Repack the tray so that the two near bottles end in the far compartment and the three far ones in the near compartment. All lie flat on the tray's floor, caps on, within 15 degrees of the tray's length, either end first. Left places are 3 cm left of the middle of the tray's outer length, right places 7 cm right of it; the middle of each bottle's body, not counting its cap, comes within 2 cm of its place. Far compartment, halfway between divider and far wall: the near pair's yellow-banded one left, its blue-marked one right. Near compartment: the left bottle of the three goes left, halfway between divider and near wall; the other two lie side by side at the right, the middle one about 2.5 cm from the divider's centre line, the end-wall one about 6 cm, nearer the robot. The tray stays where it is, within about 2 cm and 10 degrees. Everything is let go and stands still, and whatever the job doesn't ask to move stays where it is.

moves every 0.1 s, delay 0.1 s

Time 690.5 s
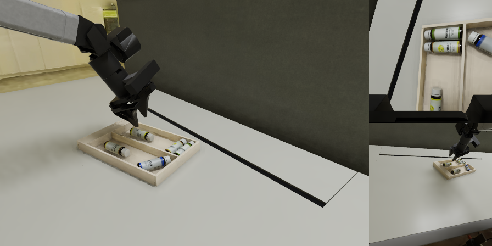C525 R469568402553584512458539418038

R500480465487476498500
R500489462486475499500
R501487461487474499500
R503479463489473498500
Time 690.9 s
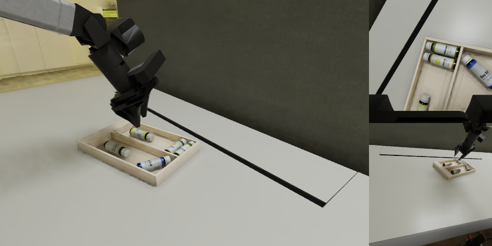C525 R471570390549586511477525406038

R505471466490473496500
R506468469492472495500
R505469469492472494500
R504476467491472495500
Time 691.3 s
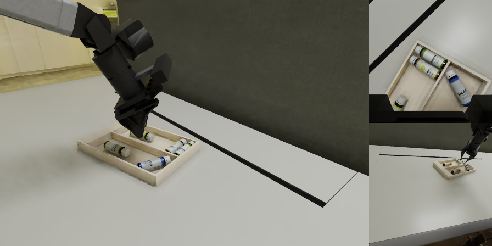C525 R474569379547587514501515401038

R503481468491473496500
R501483477493479497500
R500487482494481497500
R499488486495483496500
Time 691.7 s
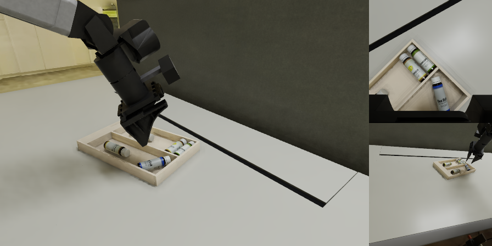C525 R476570370544588516522507403038

R498490487496484497500
R497489489496486497500
R500486491498489497500
R500487492498491496500
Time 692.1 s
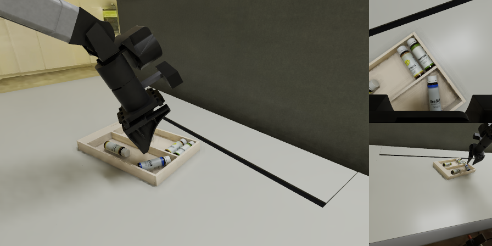C525 R476573367542589518536502407038

R499489493498493497500
R497491494498493498500
R498491494498493498500
R497491494499495498500
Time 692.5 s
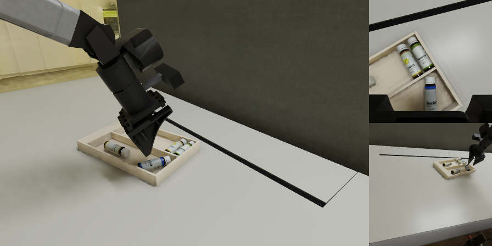C525 R477574367542589520542500409038

R496491494499497499500
R495491495
R496489496
R496488496
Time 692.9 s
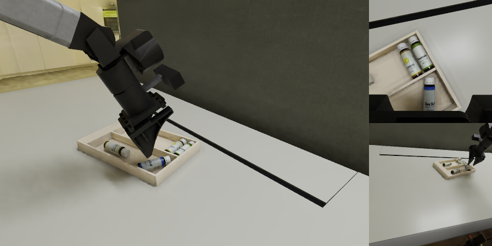C525 R477574366542589520544499410038

R496489496
R496488497
R498487498
R500487499
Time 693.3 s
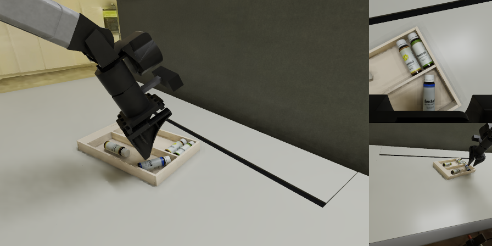C525 R476574365541589520545499411038

R500490499
R499497499
R497503498
R496507498
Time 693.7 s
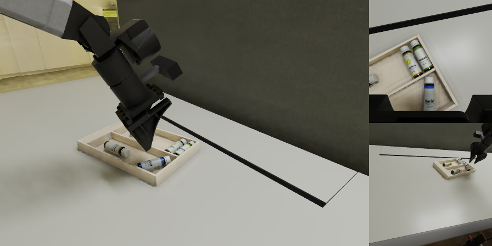C525 R477570366544588521545499411038

R497507498
R497506498
R498505498
R498505499
R498505499
R498505499
R498504499
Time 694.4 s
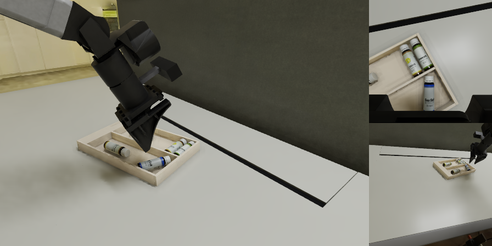C525 R477570365543588521545499411038

R499504499
R499504499
R500504500
R500504500
R500503500
R500503500
R504511503501500499500
R508518506
R511524508502500497500
R515526510503500495500
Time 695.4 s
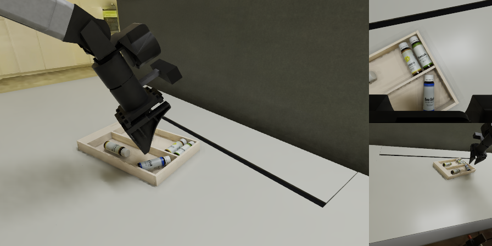C525 R476574365541589519545499411038

R517522512504500494500
R517518512504500494500
R514518510503500495500
R512520508503500496500
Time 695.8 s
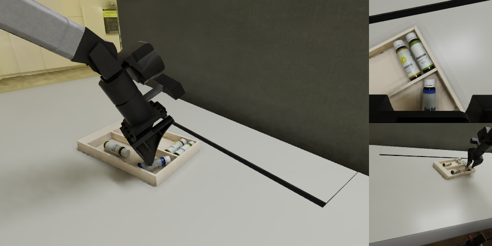C525 R478581366542589520545499411038

R511513507503500496500
R511505507503500495500
R510500507503500495500
R510499507503500496500
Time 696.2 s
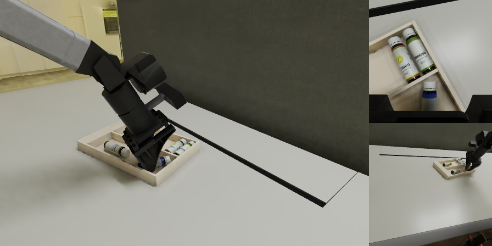C525 R478585367542588520545499411038

R508500506502500496500
R508500505502500497500
R507500505502500497472
R505501504502500498472
